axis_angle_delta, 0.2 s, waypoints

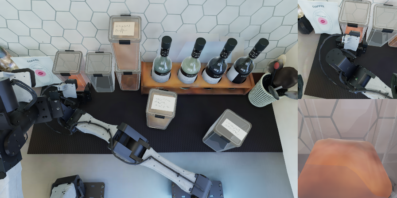R 446 278 48, 97 -5 -25, -4 -100 4, 92. L 235 273 356, 69 12 -72, 18 -98 0, 98. Camera 5 -6 881, 41 -4 -91, -1 -100 4

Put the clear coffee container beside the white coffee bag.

right position: 0.1 0.8 -1.6; rotation: 0.46 0.35 0.82 3.1; gripper: 6.8
left position: 0.0 0.0 0.0; rotation: 0.81 0.41 -0.43 0.1; gripper: 9.8
